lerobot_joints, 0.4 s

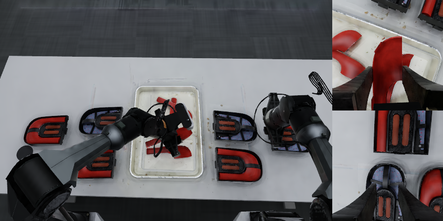R joints -4 82 -55 -5 53 91, 292 -320 142, 21 -9 -97, -98 2 -21, 31. L joints -42 99 -66 -17 37 33, 266 -24 116, 16 -41 -90, -94 -35 -1, 44. Camera 1 -2 856, 43 1 -90, 0 -100 -2
{"right_j1.pos": -3.8, "right_j2.pos": 82.1, "right_j3.pos": -54.6, "right_j4.pos": -4.6, "right_j5.pos": 53.5, "right_j6.pos": 91.0, "right_grip.pos": 32, "left_j1.pos": -42.5, "left_j2.pos": 98.7, "left_j3.pos": -66.3, "left_j4.pos": -17.5, "left_j5.pos": 37.3, "left_j6.pos": 33.4, "left_grip.pos": 44}

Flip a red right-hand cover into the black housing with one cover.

{"right_j1.pos": -3.5, "right_j2.pos": 73.9, "right_j3.pos": -50.5, "right_j4.pos": 11.9, "right_j5.pos": 53.3, "right_j6.pos": 79.1, "right_grip.pos": 32, "left_j1.pos": -40.3, "left_j2.pos": 95.2, "left_j3.pos": -62.2, "left_j4.pos": -26.9, "left_j5.pos": 34.1, "left_j6.pos": 30.1, "left_grip.pos": 30}
